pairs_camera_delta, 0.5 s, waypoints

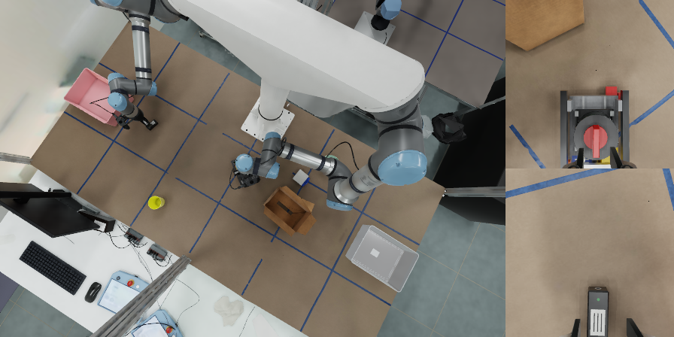R -660 -290 1340, 0 13 99, -71 -70 8, 56. L -38 13 1227, 0 13 99, -92 38 -5, 34. Camera 1362, 0 -12 -99

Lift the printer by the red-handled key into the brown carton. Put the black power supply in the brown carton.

R: position x=-2 y=-3 z=+3 rotation rx=+0.2 ry=+0.0 rz=+0.2 grip=+1 | L: position x=+0 y=+0 z=+3 rotation rx=+0.0 ry=+0.0 rz=+0.1 grip=+1
